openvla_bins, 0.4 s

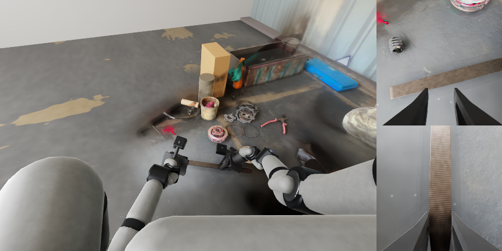R 154 188 855, -58 50 64, 17 -70 70, 23. L -27 147 806, 31 -2 95, 91 29 -29, 29. Base. Camera 779, 0 -70 -71

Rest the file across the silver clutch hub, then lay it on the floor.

130 133 134 128 129 128 0 128 126 127 129 128 128 86 128 128 128
